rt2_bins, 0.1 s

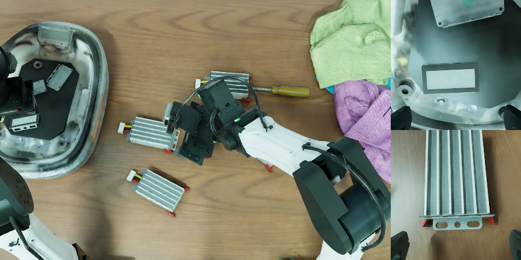R 319 52 39, 14 61 -78, 97 -24 -1, 83. L 339 401 142, 2 -1 -100, 18 -98 2, 75. Camera 30 27 906, 33 -1 -94, 0 -100 1

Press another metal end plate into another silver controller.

0 128 128 128 128 128 128 18 128 128 128 128 129 128 41
